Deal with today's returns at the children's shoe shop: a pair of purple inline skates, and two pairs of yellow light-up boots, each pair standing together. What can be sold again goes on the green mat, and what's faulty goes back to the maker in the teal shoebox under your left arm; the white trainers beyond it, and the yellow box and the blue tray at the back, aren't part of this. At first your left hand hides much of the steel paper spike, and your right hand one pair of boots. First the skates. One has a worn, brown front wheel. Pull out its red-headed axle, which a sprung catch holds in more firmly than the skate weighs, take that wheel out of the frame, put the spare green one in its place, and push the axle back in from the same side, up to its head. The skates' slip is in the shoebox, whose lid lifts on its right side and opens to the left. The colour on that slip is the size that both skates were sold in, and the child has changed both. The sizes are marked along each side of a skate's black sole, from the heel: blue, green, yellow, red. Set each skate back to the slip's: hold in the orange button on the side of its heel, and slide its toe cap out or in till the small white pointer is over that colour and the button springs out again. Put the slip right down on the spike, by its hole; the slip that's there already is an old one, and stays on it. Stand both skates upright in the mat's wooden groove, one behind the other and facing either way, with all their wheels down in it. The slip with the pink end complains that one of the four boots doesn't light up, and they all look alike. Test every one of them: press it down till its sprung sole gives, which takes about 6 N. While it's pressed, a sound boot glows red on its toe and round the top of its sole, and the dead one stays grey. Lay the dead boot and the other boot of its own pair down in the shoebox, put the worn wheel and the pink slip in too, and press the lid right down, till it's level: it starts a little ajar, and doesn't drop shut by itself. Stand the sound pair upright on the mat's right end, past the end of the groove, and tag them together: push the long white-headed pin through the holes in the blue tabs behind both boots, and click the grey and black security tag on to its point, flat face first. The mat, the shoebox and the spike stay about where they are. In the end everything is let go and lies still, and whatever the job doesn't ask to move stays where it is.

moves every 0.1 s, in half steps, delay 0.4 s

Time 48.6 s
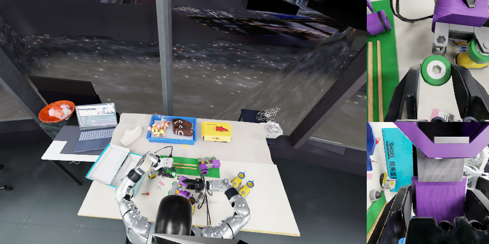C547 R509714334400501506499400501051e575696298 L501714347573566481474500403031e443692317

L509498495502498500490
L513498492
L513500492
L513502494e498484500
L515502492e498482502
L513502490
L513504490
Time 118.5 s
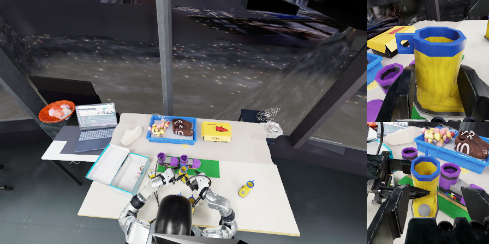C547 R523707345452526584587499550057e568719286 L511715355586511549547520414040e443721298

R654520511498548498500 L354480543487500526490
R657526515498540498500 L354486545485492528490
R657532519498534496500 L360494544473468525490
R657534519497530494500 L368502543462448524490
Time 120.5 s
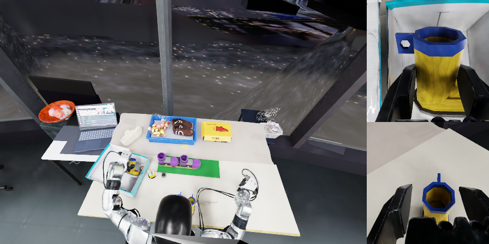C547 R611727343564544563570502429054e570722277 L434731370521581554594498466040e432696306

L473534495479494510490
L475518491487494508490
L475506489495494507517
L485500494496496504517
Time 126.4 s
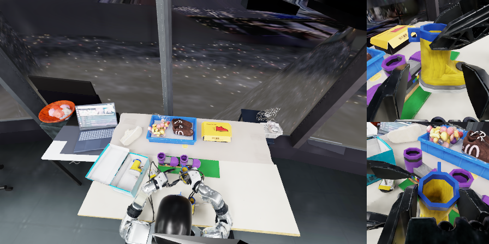C547 R512710353447527581583497556041e563719294 L506714348586507550549517414055e446728288

hold
hold
hold
L526502517502500500500
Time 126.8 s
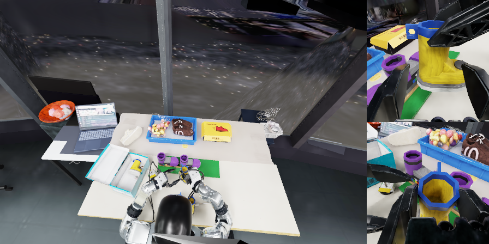C547 R512709354447525581583497555041e563719294 L506714348586507550549517414055e446728289

L554504534
L557508538
L544516529
L520514516
L509506507
L500502502500498502460
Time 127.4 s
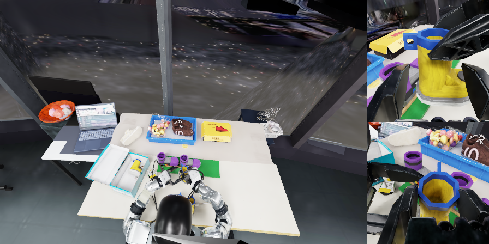C547 R512709354447525581583497555041e563719294 L511713352587505550548518414055e449728292

L500500502502498500460
L500500502502500500460
L500498502502500500461
L500498502500500500461
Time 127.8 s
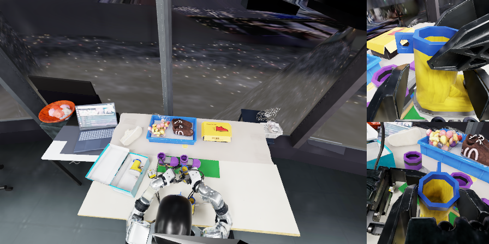C547 R512709354447525581583497555041e563719294 L515715354586506550548518414049e452728295

L500498502500500500461
hold
hold
hold
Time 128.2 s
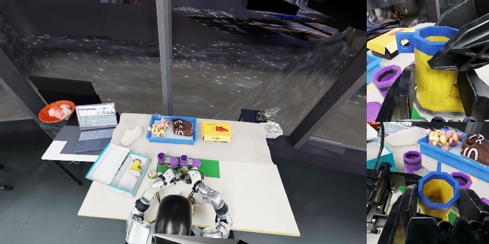C547 R512709354447525581583496555041e563719294 L515715354586506550549518415040e452728295

hold
R498500500500498500522
R498500500500498500522
R498502500500500500519
R502506500
R502506500
R502504500
hold
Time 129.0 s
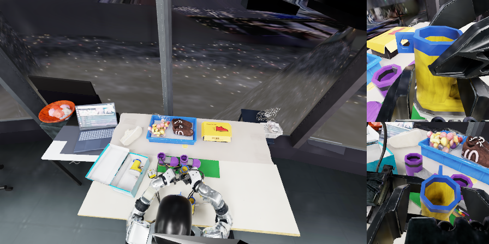C547 R512708354446524581583497556059e563719294 L515715354586506550549518414040e452728295

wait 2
R510492485
R521484469
R529480450500496498500
R532482442500494496500
R526498443494478485500 L451492508489500509490
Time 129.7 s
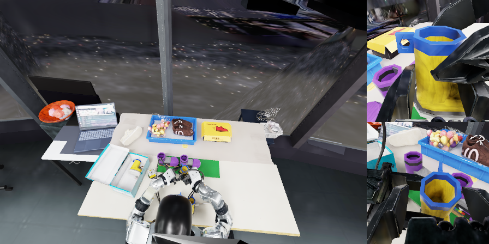C547 R512708354447525581583496555061e564718294 L515715355586506551549518415040e452728295

R516512444491462475500 L401484517476500519490
R507530453488444461500e562432477 L366478523466500524490
R500538460487434453500e555418488 L362476522462502522490
R503542470488430447500 L358478524460500521490
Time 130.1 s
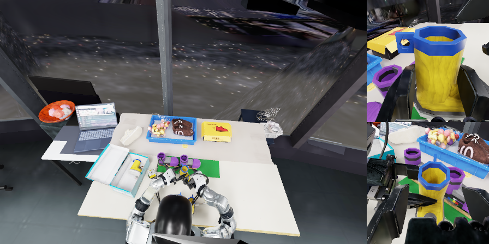C547 R518706346447527580582494556061e568716290 L514715355586507551549518415040e451727296

R503544470490428447500 L356480526460498521490
R513548468498428444500 L358484524462490516490
R519548468501428441500 L358492524464482516490
R520546468504426445500 L364510521465466514490
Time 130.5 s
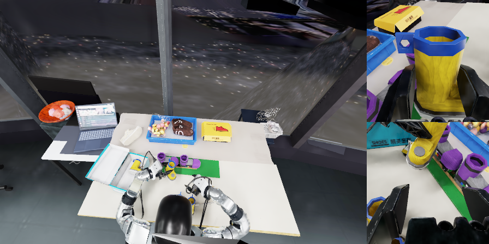C547 R518711337431547556555483582061e578705287 L493711359584528547545513412040e439717300

R522542467502424449500 L366524523469450514490
R520538468494418462500 L369530521471440511490
R518532466487414471500 L368530521475434511490
R514528466482412480500 L365528519475434513490
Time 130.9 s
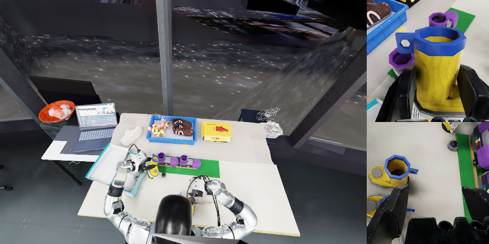C547 R519718331433570523506474596061e580694290 L469707363577547544550501413040e431702302

R516524466480412482500 L365530515476434515490
R514522466478412482500e458442557 L383538497474442517490
R516522462474412483500 L405546480474452517490
R510520467477444491500 L437550455472466517490
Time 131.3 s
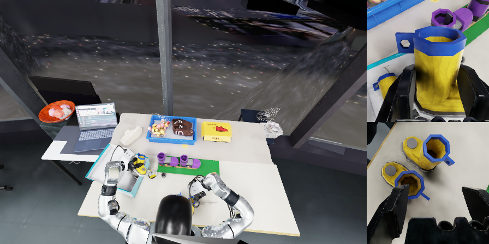C547 R521724324446583487453483586061e577691297 L449712366557560557574493433040e428697300

R510514479484478498500 L457550442472476517490
R505502493492500503500 L473548437472484517490
R498494502e494474503 L480544444476488517490
R496492504e492468503 L481550458472490515490
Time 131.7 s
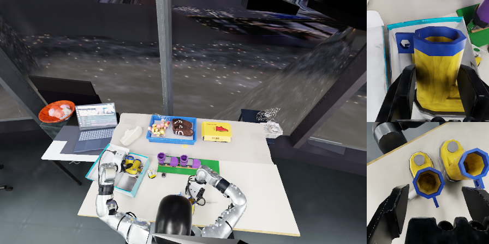C547 R523727319472586457414498551061e569684306 L432720366532573560591494459040e427695299

R496494504 L483556470468492516490
L483564478465492514490
R498496504 L477570478463492514490
R496494504 L480560480465492512490
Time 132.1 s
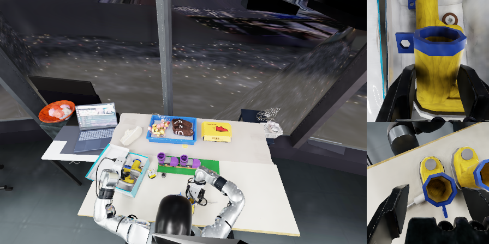C547 R524729317477584451411502545061e567682308 L429730356520585549594497466040e426697296

R498494504e490470503 L478548480469492512490
Re490474503 L478532482479494510490
R502502498 L478518486489494507490
R500506496 L483504492496494504517
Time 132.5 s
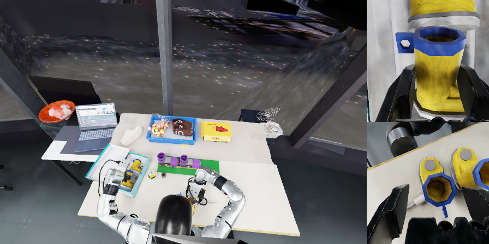C547 R524729317475583450411501546061e567679308 L429739354514593534594498467040e428697299

L485498496498494502517
L487498495498494502515
L487498495498494502500
L487498495498494502500
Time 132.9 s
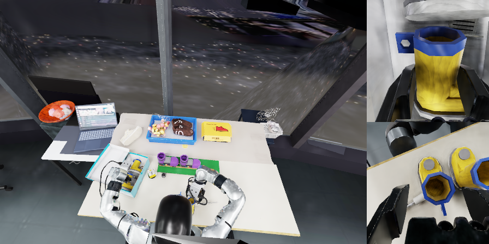C547 R524728317475583450412501547061e566677308 L428744352510597524595498467040e430697303

L492498497
L494498497
L496498498
hold
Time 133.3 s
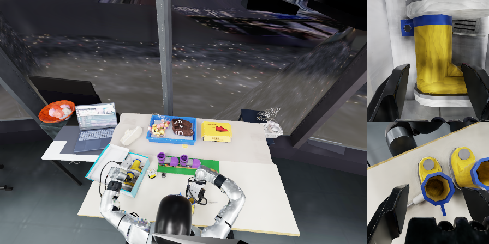C547 R524729317475583451411501546061e566676308 L427744352509597524595499468055e430697303

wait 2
R500524500500480500500 L502472502514500496500
R498550500500460500500 L506444503527500491500
R502552500502462498500 L519418506551502484500
R506536501504478498500 L534406512568506478500
R508516501504492500500e487490506 L513396507574500478460
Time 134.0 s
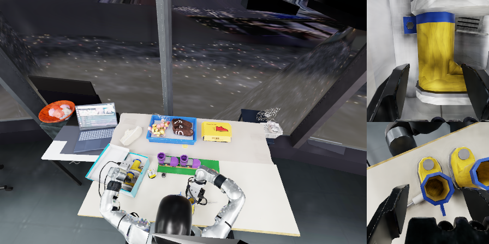C547 R524729317475583450411500546061e565677309 L426743351508597524595499470055e429697301

R504510500e487482506 L486388502574494480460
R508506499500498498460 L436394487560482483460
R504506496498502498460 L409404476548478482477
R502502498500502498460 L386422467545474485493
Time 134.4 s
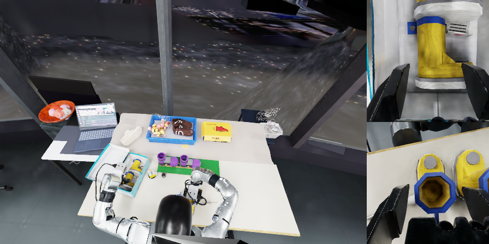C547 R523736317484583446404500529061e560682312 L427735349515588546596499471049e425699291

R502502498500500500460 L381442459547472485500
R502502500500500500460e490486503 L376470454555470492500
R502502500500500500460e486484504 L376488450562470497500
R504502500 L395526458555472502500
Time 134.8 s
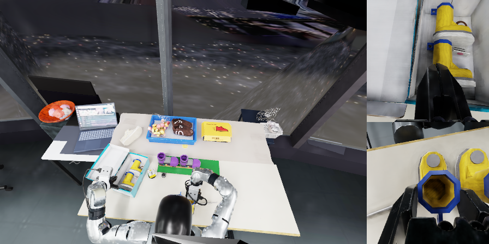C547 R523736317485583447404500527040e559679313 L417720346516567572598497481000e424704279

L414546469545474507500
L448578488527478509500
L468598498515482510500
L480612504507484509500
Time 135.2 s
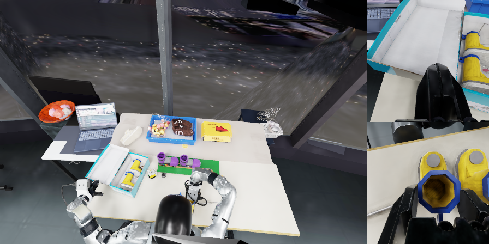C547 R523736317485583447404500527040e558678313 L396716338505539592600492498000e427711271

Re486486504 L485618508505486509500
Re488486503 L492580503501492508500
L500542498499498506500
L504508496499500506500
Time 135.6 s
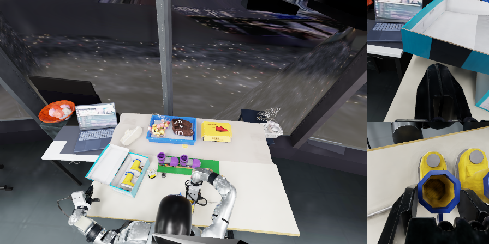C547 R523736317484583447404500528040e557677313 L386730336490522597599494511000e433720272

L504500498
L504498500
hold
hold
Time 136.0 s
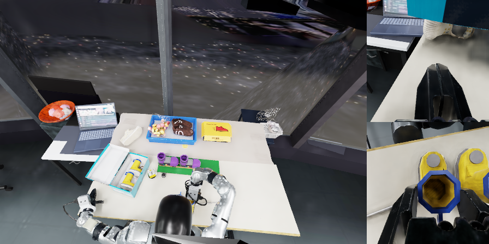C547 R523736317484583447404500528040e556676314 L384742337484520597598496517000e435722276

hold
hold
hold
hold
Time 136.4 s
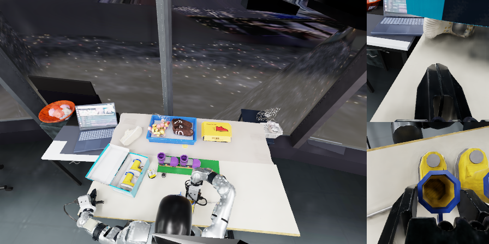C547 R523737317484583447404500528040e556676314 L385743337484521597599497517000e435722276

hold
hold
R503476506504504498490 L511506527498502498500
R506450513508510497490 L520508556500506500500
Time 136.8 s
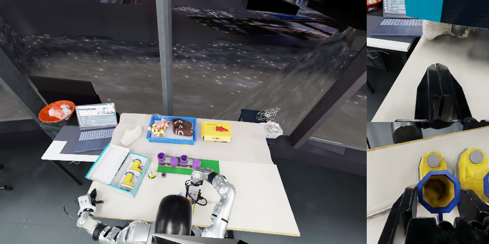C547 R523736317484583447404500528040e556675313 L385742337484520597599498517000e435722276

R511432541524532495490 L524504570500508500500
R513430565536550494490 L519502562498508500500
R526440584547566489490 L505476542500510502500
R528446591549574488490 L497456527502512502500
R537466582542582493490 L495434511502520502500
R540484570530588501490 L501420506504526500500
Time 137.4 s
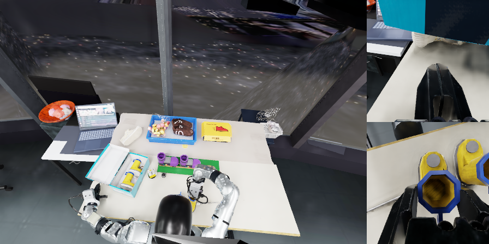C547 R526729322484589457408502538040e558669310 L388742346487518598599497514000e435721281

R540500554519592510490 L514402498504532500500
R535506546512594519490 L527398493502536498500
R537508544511596523490 L549398486502536498500
R537508544511598523490 L561396485502536500500
